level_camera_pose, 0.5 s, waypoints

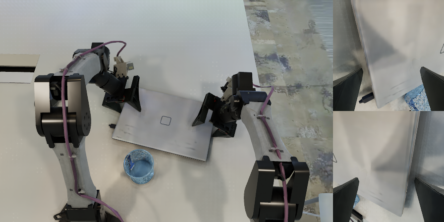R 133 772 352, -43 87 25, 84 49 -24, 85. L -134 771 429, 51 86 0, 84 -50 -20, 87. Camera 807, 0 88 48, 100 0 0
R533693338457587525584549476085 L467693357551586500584450480087

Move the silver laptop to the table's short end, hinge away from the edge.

R525694339454585523583551477086 L474693353554584497582446480087
